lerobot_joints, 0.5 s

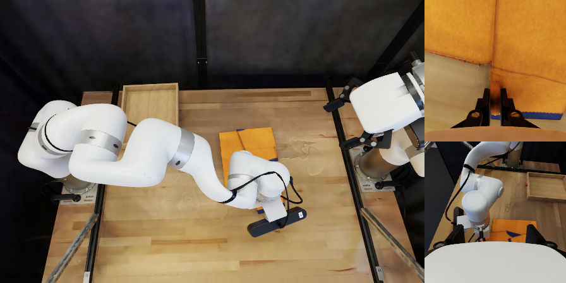R joints 9 -68 1 30 0 49 181, -47 -215 422, -10 74 -67, 99 13 0, 89. L joints -11 45 0 100 0 55 62, -123 -91 27, 0 1 -100, 30 -95 -1, 12. Camera -327 70 964, 43 -2 -90, -4 -100 0
{"right_j1.pos": 9.5, "right_j2.pos": -67.6, "right_j3.pos": 0.7, "right_j4.pos": 30.0, "right_j5.pos": -0.5, "right_j6.pos": 49.3, "right_j7.pos": 180.9, "right_grip.pos": 100, "left_j1.pos": -11.3, "left_j2.pos": 45.0, "left_j3.pos": 0.0, "left_j4.pos": 100.3, "left_j5.pos": 0.2, "left_j6.pos": 55.0, "left_j7.pos": 61.6, "left_grip.pos": 13}

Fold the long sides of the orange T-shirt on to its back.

{"right_j1.pos": 9.5, "right_j2.pos": -67.6, "right_j3.pos": 0.7, "right_j4.pos": 30.0, "right_j5.pos": -0.5, "right_j6.pos": 49.3, "right_j7.pos": 180.9, "right_grip.pos": 100, "left_j1.pos": -12.6, "left_j2.pos": 29.5, "left_j3.pos": -0.1, "left_j4.pos": 92.7, "left_j5.pos": 2.6, "left_j6.pos": 61.2, "left_j7.pos": 84.9, "left_grip.pos": 0}
